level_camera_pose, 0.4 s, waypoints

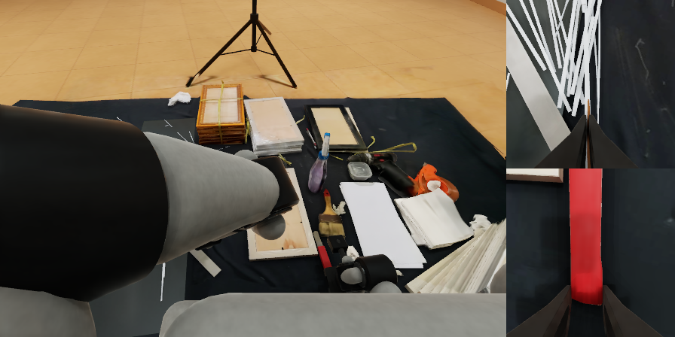R 241 727 267, -5 96 28, 99 1 14, 25. L -171 694 415, -18 81 56, 96 1 29, 2. Base. Camera 749, 1 71 70, 100 -1 0
R560682317495596528599501514025 L457673354482581556596501529002 B500500500

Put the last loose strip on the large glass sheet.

R560682317495596528599501514019 L456671353482581556596501529000 B500501500
